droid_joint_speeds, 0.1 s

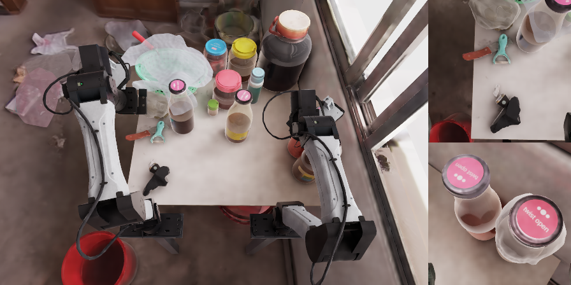R joints 3 62 63 -63 34 45, 243 -302 343, 42 -54 -73, -78 -63 2, 98. L joints 13 76 99 -84 6 11, 275 268 428, 49 1 -87, 2 -100 0, 98. Camera -175 32 1038, 48 -2 -88, 0 -100 2

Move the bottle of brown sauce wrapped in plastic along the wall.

[0.12, 0.31, -0.11, -0.27, 0.42, 1.00, 0.00, 0.00, 0.00, 0.00, 0.00, 0.00, 0.00, 0.00]
